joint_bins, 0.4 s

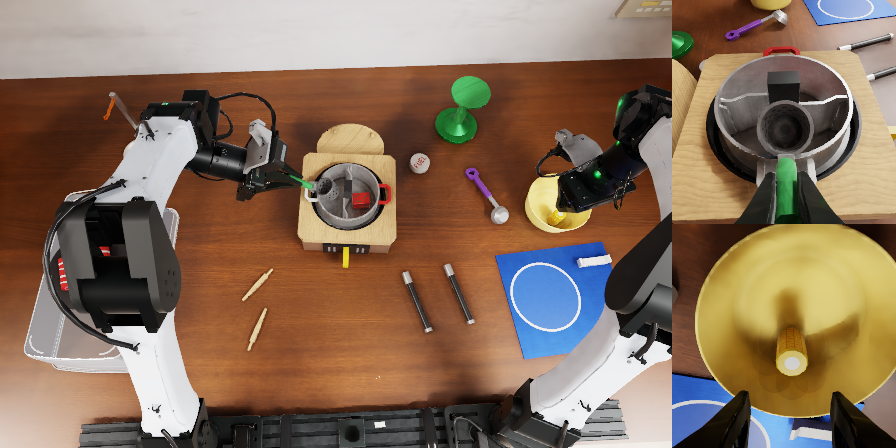R joints -24 120 99 -69 0 -40, 366 -417 87, 0 0 -100, 28 -96 0, 41. L joints -2 128 101 -68 62 96, 408 84 139, -8 -89 -45, -100 10 -1, 11. Camera 67 26 796, 36 -1 -93, -4 -100 0

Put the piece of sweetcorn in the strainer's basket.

128 128 128 128 128 128 111 124 125 126 134 120 120 0
